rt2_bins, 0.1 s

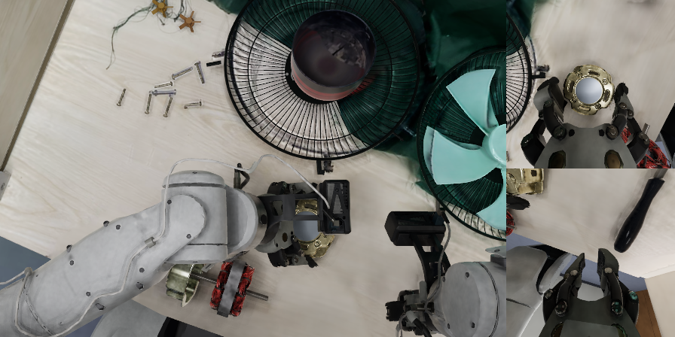R 241 -210 77, -15 13 -98, 33 -93 -18, 22. L 316 -55 30, 21 -58 -79, -94 -35 1, 93. Camera 236 4 926, 15 5 -99, 32 -95 0

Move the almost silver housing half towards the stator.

0 128 128 128 128 128 128 205 129 128 127 128 128 128 146
